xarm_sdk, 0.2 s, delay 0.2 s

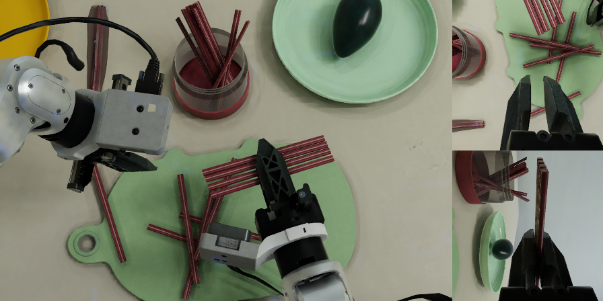R 305 -47 105, 96 29 -1, 1 1 100, 3. L 291 67 126, -1 -55 -84, -98 17 -10, 14. Camera 26 -20 833, 36 2 -93, 0 -100 -2
right.set_servo_cartesian([304.6, -47.3, 105.3, 90.4, 0.3, 106.6])
right.set_gripper_position(27)
left.set_servo_cartesian([290.7, 66.6, 126.4, -173.5, -32.5, -103.3])
left.set_gripper_position(142)

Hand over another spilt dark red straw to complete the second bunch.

right.set_servo_cartesian([304.6, -47.3, 105.4, 90.4, 0.3, 106.7])
right.set_gripper_position(0)
left.set_servo_cartesian([308.1, 112.9, 92.3, -174.3, -12.9, -138.4])
left.set_gripper_position(136)
